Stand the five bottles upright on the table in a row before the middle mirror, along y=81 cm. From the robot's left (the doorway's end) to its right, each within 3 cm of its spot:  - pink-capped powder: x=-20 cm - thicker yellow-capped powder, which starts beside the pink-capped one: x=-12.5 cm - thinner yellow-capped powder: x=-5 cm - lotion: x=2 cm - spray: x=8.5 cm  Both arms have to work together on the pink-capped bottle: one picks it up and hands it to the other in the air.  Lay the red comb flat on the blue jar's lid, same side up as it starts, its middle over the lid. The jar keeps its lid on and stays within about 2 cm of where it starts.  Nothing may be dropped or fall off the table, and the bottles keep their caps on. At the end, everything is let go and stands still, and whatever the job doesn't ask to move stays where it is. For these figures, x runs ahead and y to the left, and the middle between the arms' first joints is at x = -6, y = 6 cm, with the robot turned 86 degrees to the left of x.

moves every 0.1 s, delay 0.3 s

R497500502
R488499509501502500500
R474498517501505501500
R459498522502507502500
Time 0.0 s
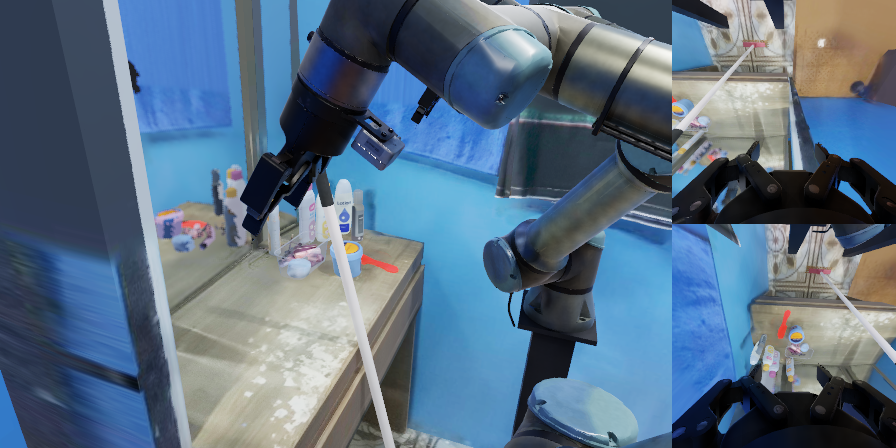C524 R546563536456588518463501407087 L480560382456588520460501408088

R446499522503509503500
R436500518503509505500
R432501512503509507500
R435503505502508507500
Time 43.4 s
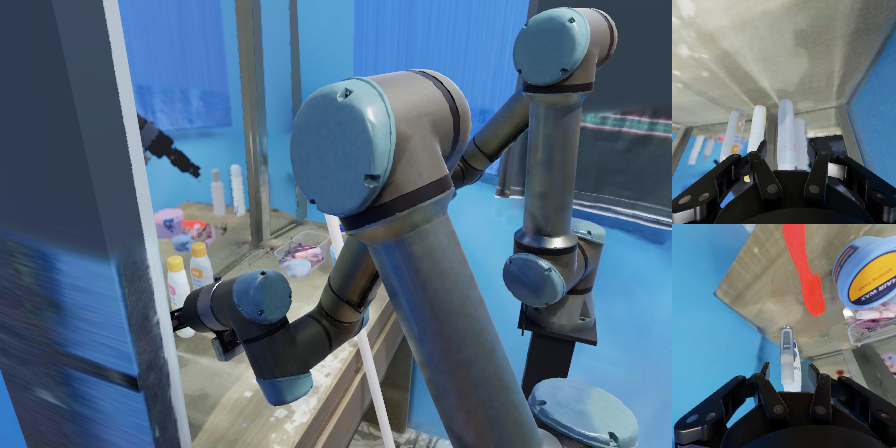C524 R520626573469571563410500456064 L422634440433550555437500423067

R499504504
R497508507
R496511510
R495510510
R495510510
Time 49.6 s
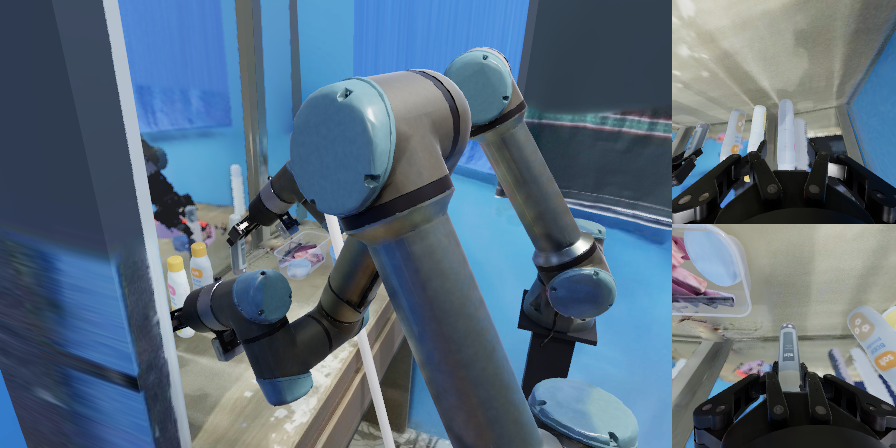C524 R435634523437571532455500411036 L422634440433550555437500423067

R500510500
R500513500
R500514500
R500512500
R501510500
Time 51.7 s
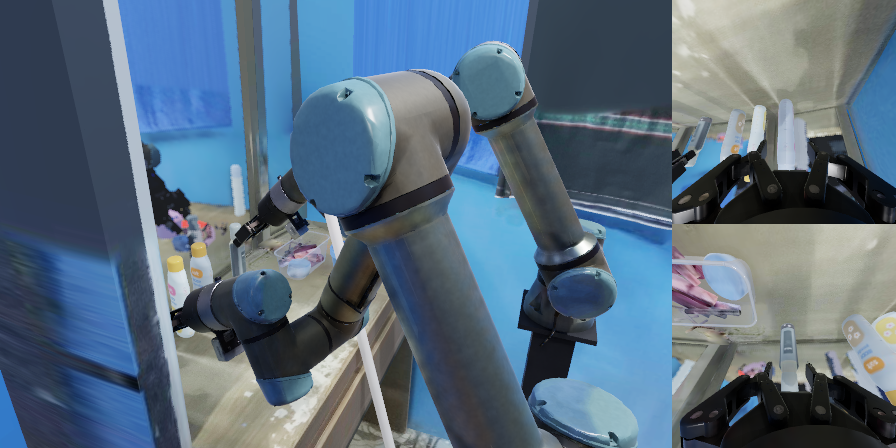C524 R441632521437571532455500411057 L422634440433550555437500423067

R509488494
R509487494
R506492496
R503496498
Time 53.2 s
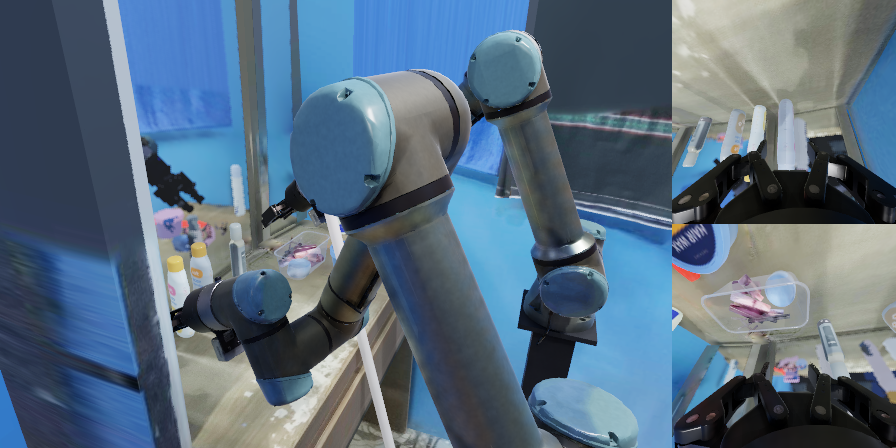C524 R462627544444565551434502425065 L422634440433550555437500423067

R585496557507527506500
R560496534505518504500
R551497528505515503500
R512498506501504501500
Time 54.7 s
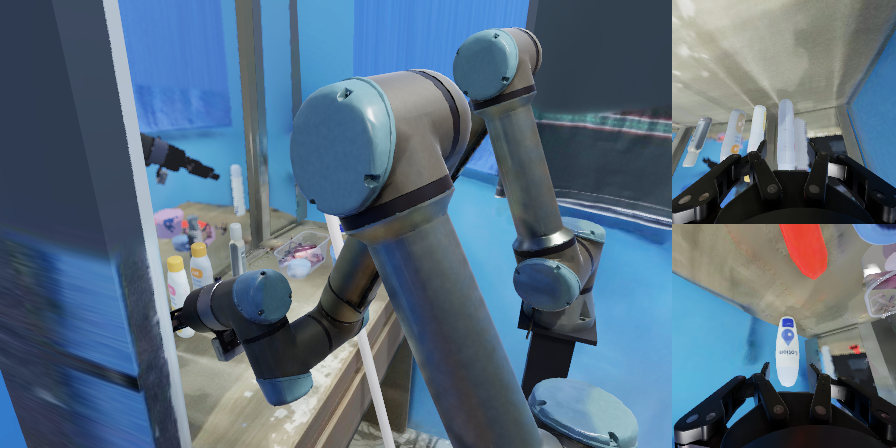C524 R509626583475550583404500471065 L422634440433550555437500423067

R497510513
R497510513
R496510513500499499500
R496510513
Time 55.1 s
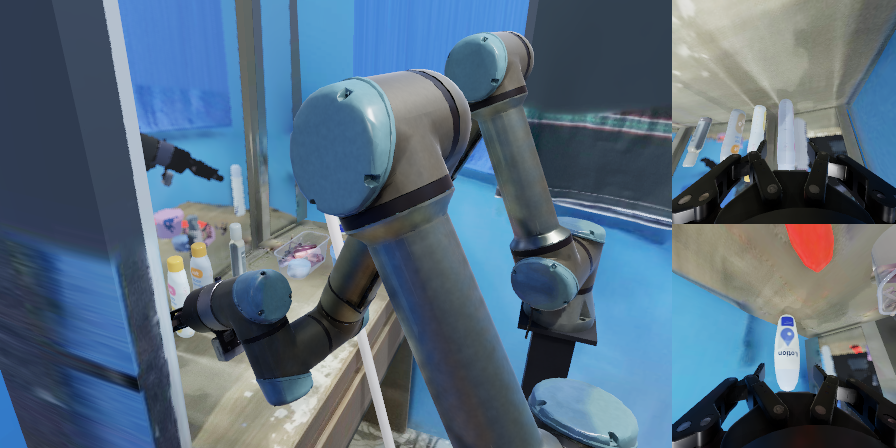C524 R507628587474550583404500470079 L422634440433550555437500423067

R496510513
R497510514500499500500
R497511513
R497510513
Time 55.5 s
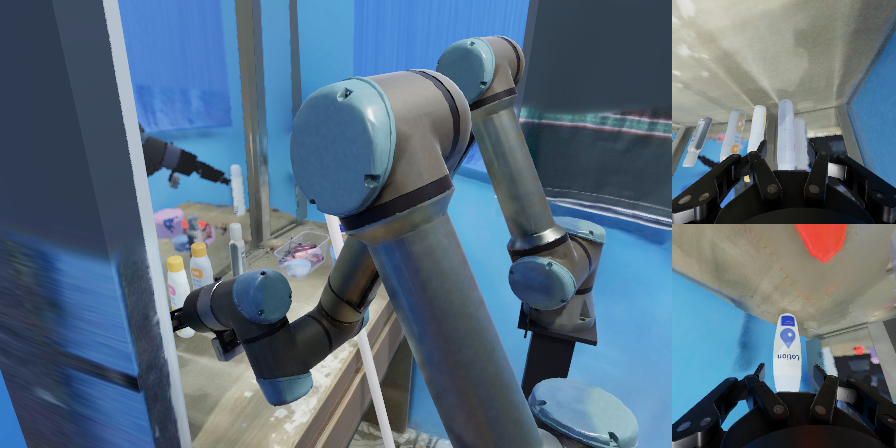C524 R506631591474550583405500470079 L422634440433550555437500423067

R498507508
R498507508
R498507508500499500500
R498508509
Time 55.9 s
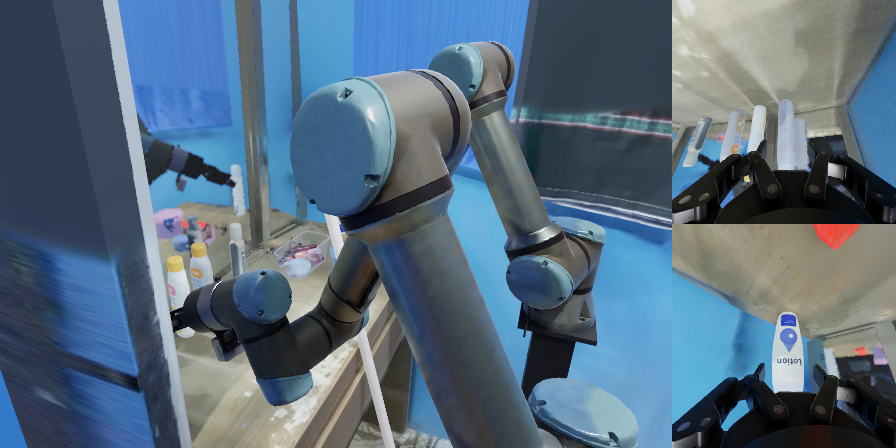C524 R504634596473550582405500469079 L422634440433550555437500423067

R499505505499499500460
R500503502499500499460
R500502501499500499460
R500500501500500500460
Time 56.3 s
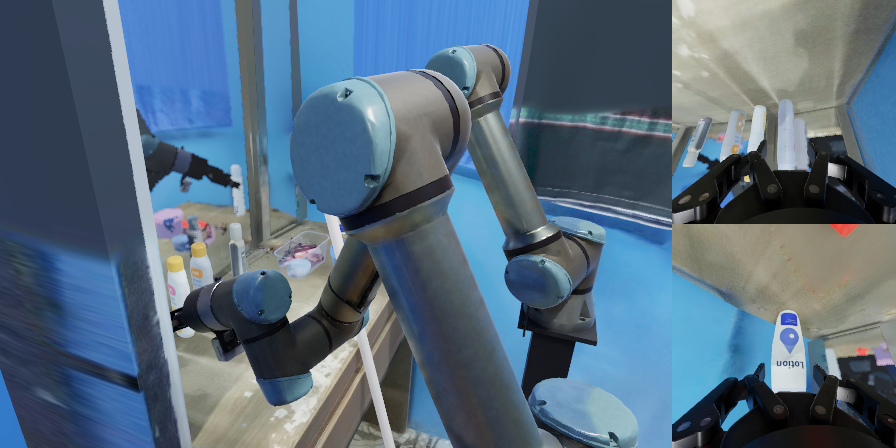C524 R503636599472550582405500468078 L422634440433550555437500423067

R500500501500500500460
R500500501500500500460
R501495501500500500460
R501489500
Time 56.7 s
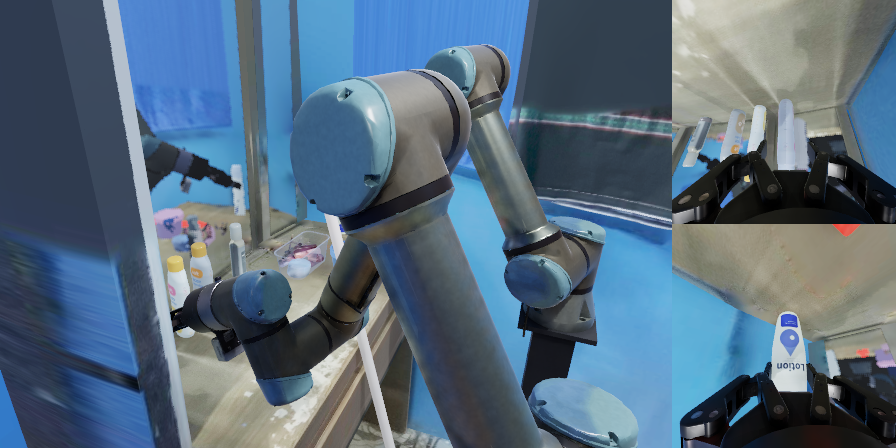C524 R503636599472550582405500468056 L422634440433550555437500423067

R501484500
R501485500
R501485500
R501484500
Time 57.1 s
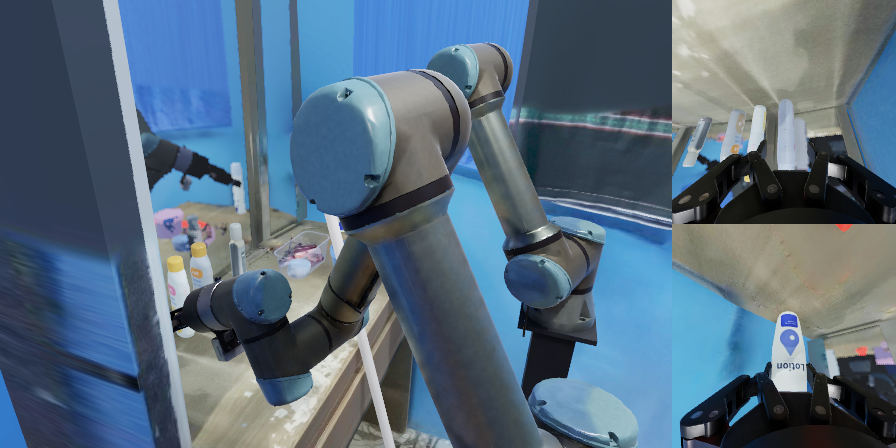C524 R503634599472550582405500468056 L422634440433550555437500423067

R500489500
R500495500
hold
hold
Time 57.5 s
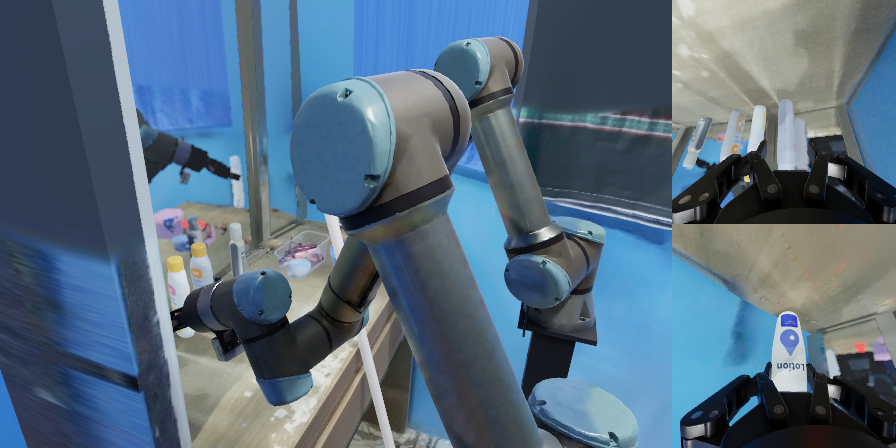C524 R503629599472550582405500468056 L422634440433550555437500423067

hold
R487492485500495500490
R457471446500483500490
R427446394500468500490
R446457415500474500490
R451454399500472500490
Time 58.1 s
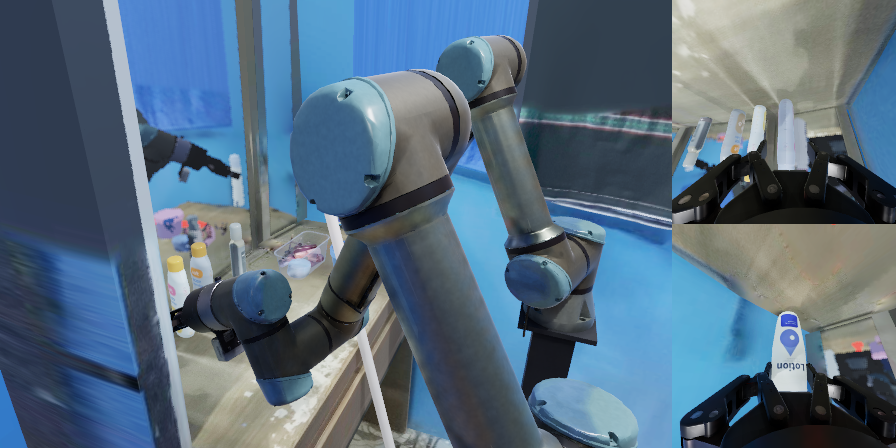C524 R500626596469550581407500464056 L422634440433550555437500423067

R461456394500471499490
R466460406500475500490
R486478446500486500490
R496494481500496500490
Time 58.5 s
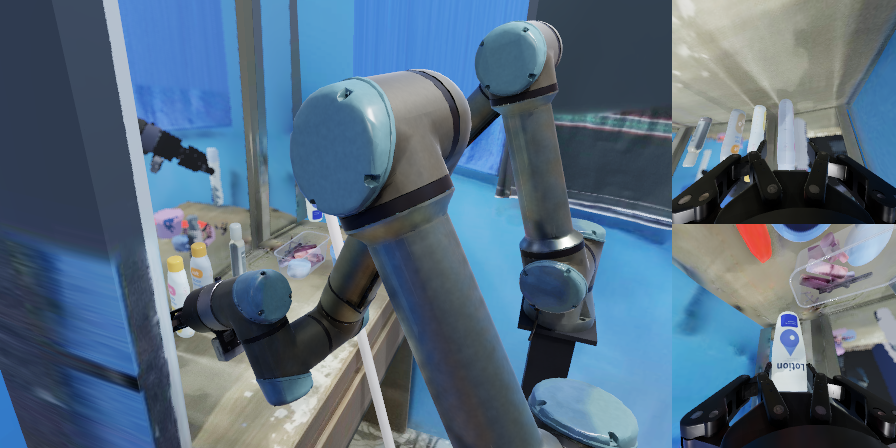C524 R480609561443550565425500434056 L422634440433550555437500423067

R497495485500497500490
hold
hold
hold
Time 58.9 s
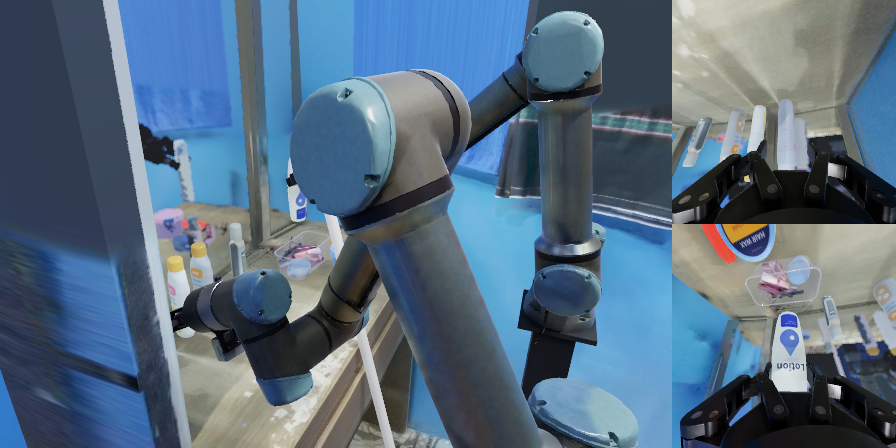C524 R473600540432550553439500421056 L422634440433550555437500423067

R490507494500496500490
R463522476500486499490
R431542450500474499490
R412559427500465499490
R416568416500463500490
R433564420500467501490
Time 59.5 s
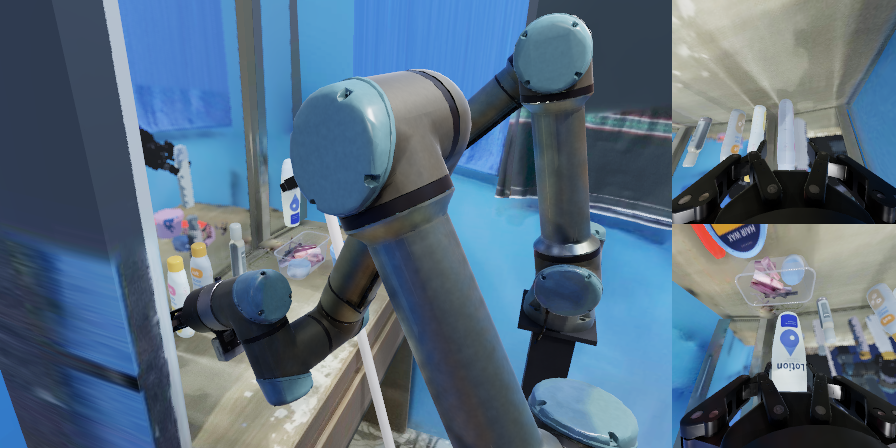C524 R466605535427550546447500415056 L422634440433550555437500423067

R459545443500477501490
R483521473500489500490
R496505493
hold
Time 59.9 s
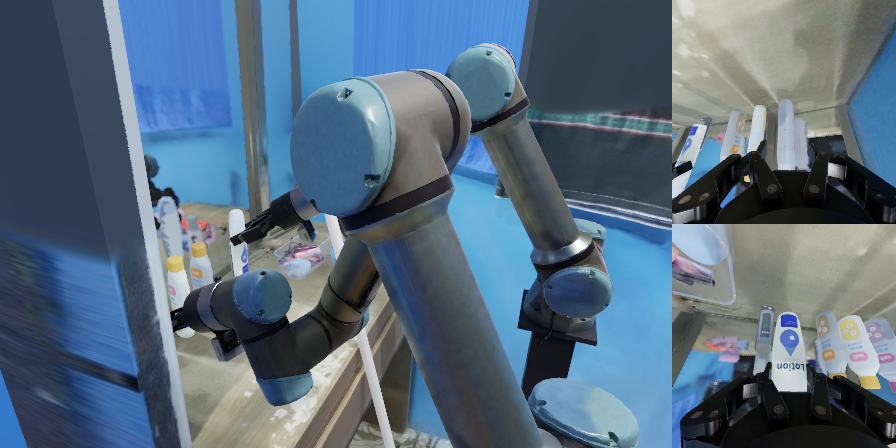C524 R438627507414550511487500401056 L422634440433550555437500423067

hold
hold
hold
R494502501
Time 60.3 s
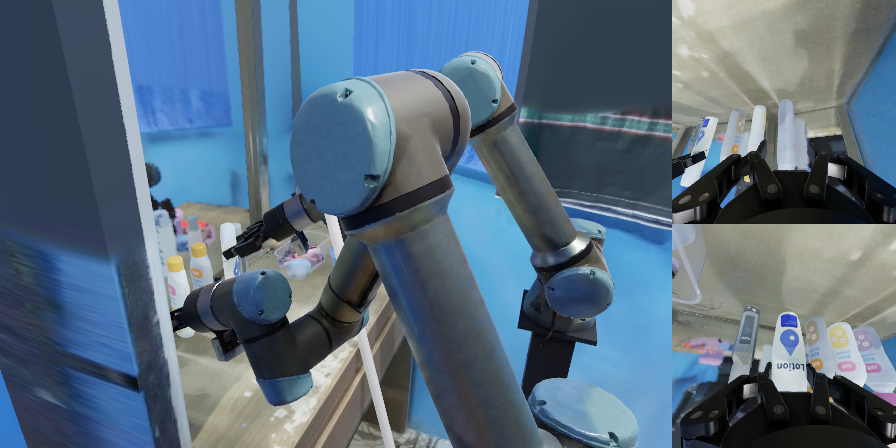C524 R436631502414551506493500400056 L422634440433550555437500423067

R489504502
R486507503
R486509503
R487510503
R488512502
R493511501
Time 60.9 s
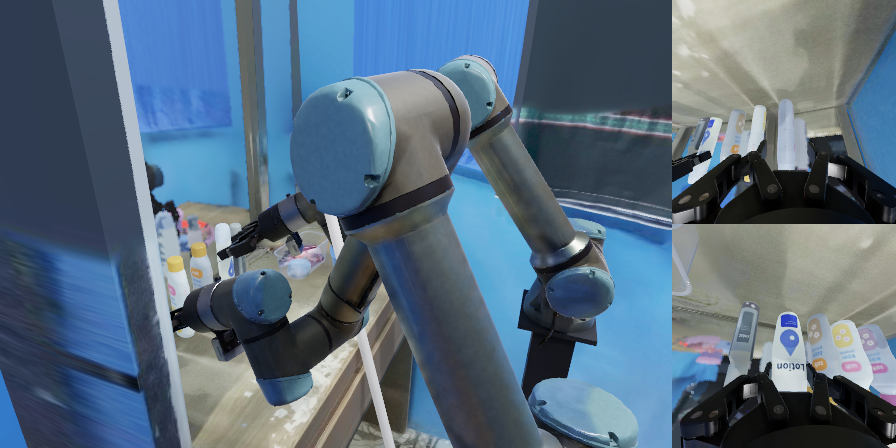C524 R432632503414550506493500400056 L422634440433550555437500423067

R497511501
R500506501500500500515
R500504500500500500515
R500502500500501500515
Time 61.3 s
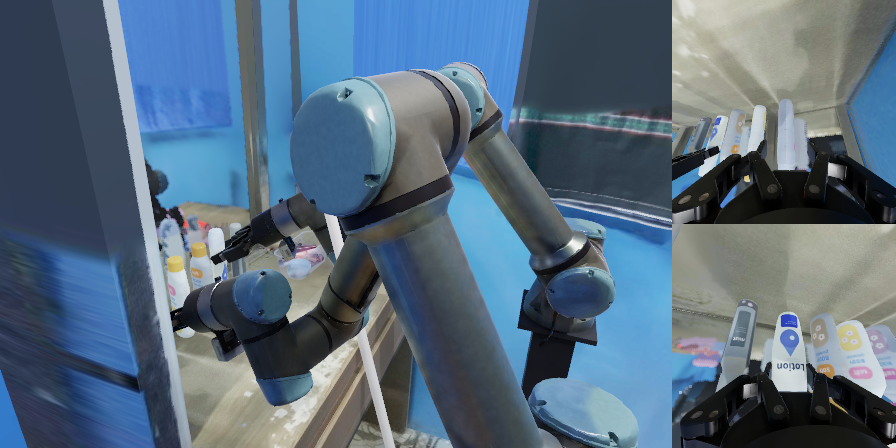C524 R428635504414550506493500400056 L422634440433550555437500423067

R501502500500501500511
R505499500
R509496500
R512493499
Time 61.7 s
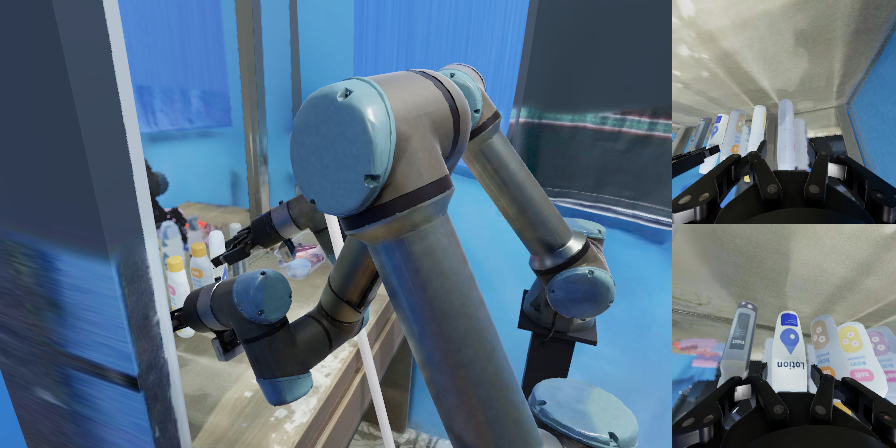C524 R428636504414550506493500400071 L422634440433550555437500423067

R512491500
R513491500
R513491500
R513492500
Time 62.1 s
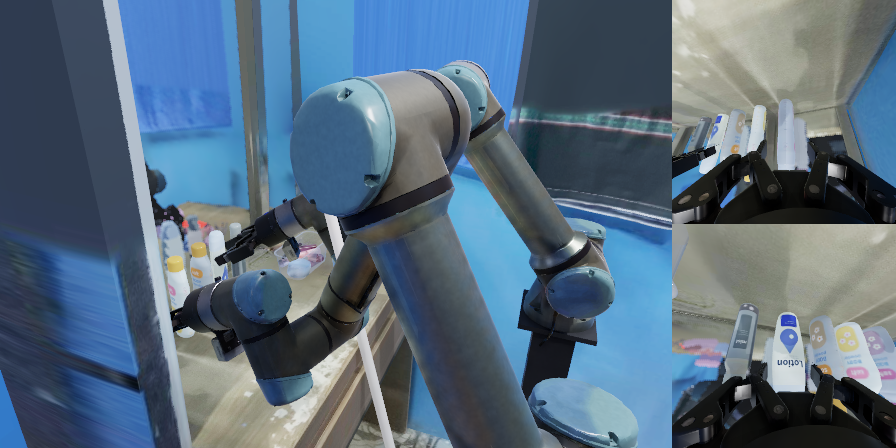C524 R431634503414550507492500400071 L422634440433550555437500423067

R512492500
R512491500500500500508
R512491499500500500508
R512491500500500500507
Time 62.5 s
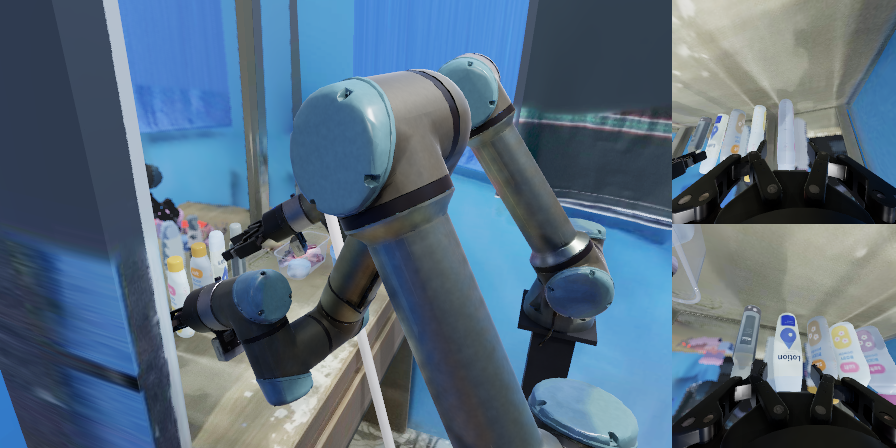C524 R435631503414550507492500400071 L422634440433550555437500423067

R512492500
R513492500
R513492499
R508495500
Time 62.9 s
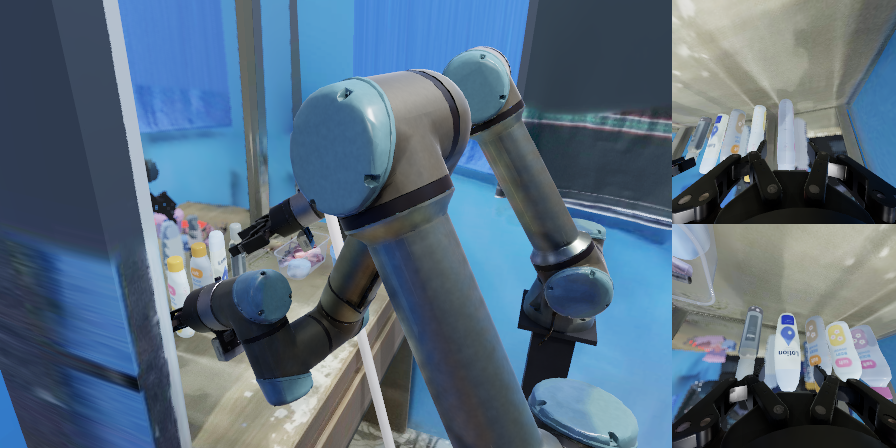C524 R439628503414550507492500400079 L422634440433550555437500423067

R504498500
hold
hold
hold
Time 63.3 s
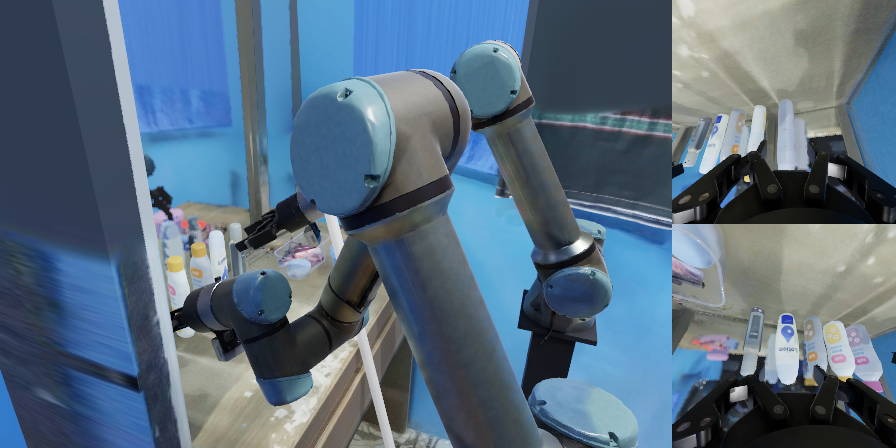C524 R443625503414550507492500400079 L422634440433550555437500423067

hold
R508500508500501498500
R528499524500503495500
R557500544500507489500
R585503555499510485500
R605509554498512482500
R613516542496512482500
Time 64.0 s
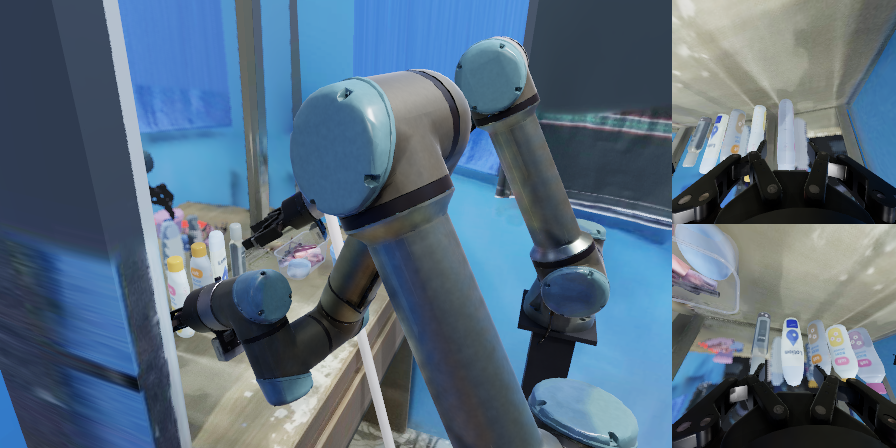C524 R449625508416554509490500401079 L422634440433550555437500423067

R608520526495511484500
R589521512495509487500
R559516504497506492500
R526508501498503496500
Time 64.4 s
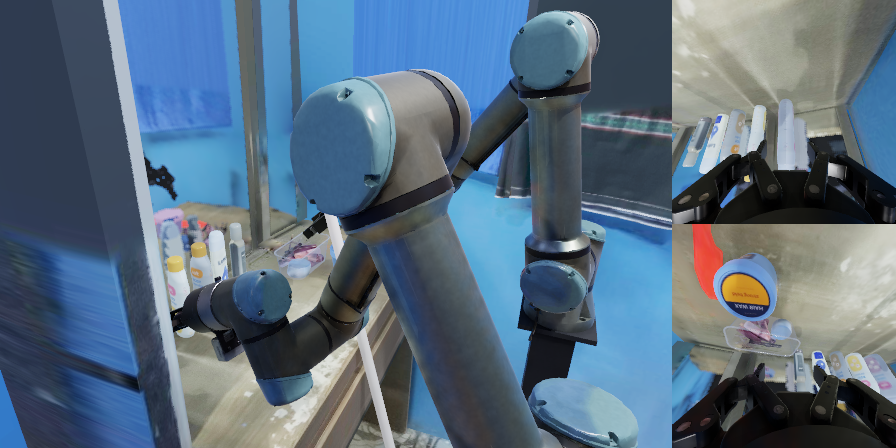C524 R486629525432571518476501403079 L422634440433550555437500423067

R507503500
hold
hold
hold
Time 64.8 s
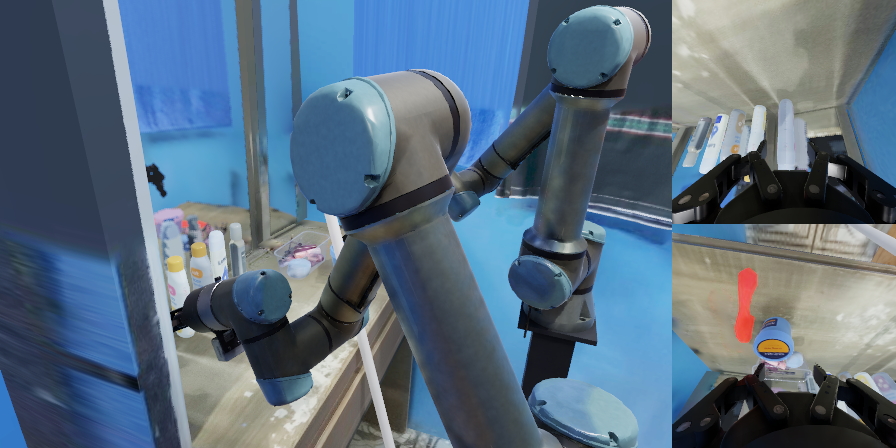C524 R506634528440578519469500405079 L422634440433550555437500423067

R525518518497510493500
R575551543490528481500
R599562549488536477500
R567540528492524485500
R521511507498507496500
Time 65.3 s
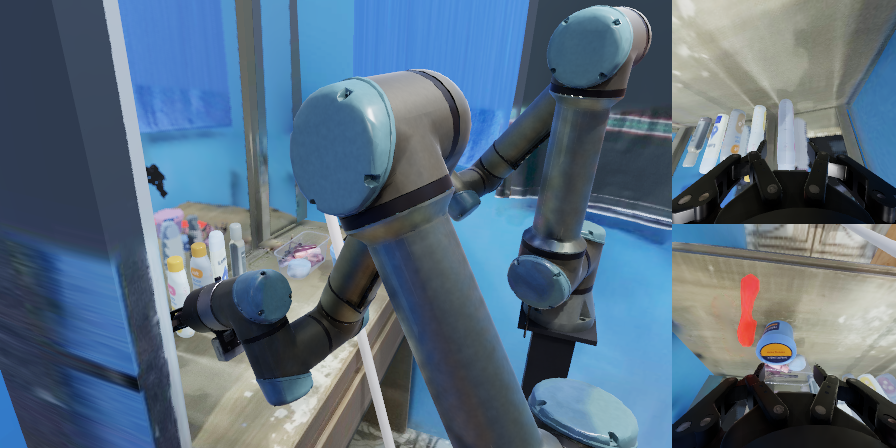C524 R511638531446581521462499407079 L422634440433550555437500423067

hold
hold
hold
hold
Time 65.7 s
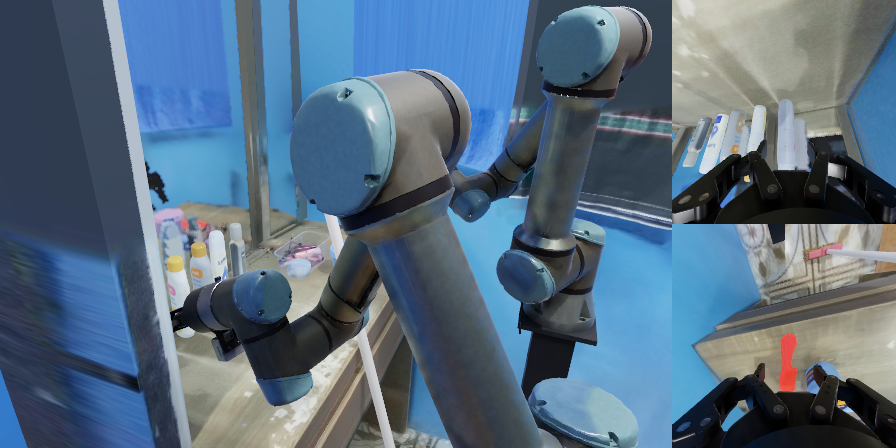C524 R532650541466591526440500420079 L422634440433550555437500423067

R500506499500500499482
R501511499500500499482
R501516498500500500483
R501516498
